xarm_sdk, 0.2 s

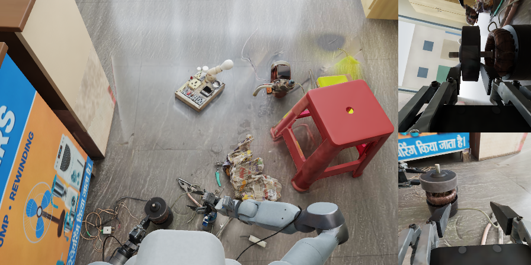R 388 12 175, 26 85 -47, 96 -29 0, 66. L 300 200 135, 88 -47 -3, -12 -18 -98, 29. Camera 20 -23 1560, 46 1 -89, 5 -100 2
right.set_servo_cartesian([387.8, 12.3, 174.7, 179.7, -62.2, 73.2])
right.set_gripper_position(552)
left.set_servo_cartesian([299.9, 199.9, 134.6, -91.5, -12.4, -117.7])
left.set_gripper_position(245)

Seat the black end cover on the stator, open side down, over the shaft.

right.set_servo_cartesian([387.8, 12.1, 174.6, 179.6, -62.2, 73.3])
right.set_gripper_position(556)
left.set_servo_cartesian([299.1, 198.0, 127.7, -91.9, -12.6, -118.0])
left.set_gripper_position(371)
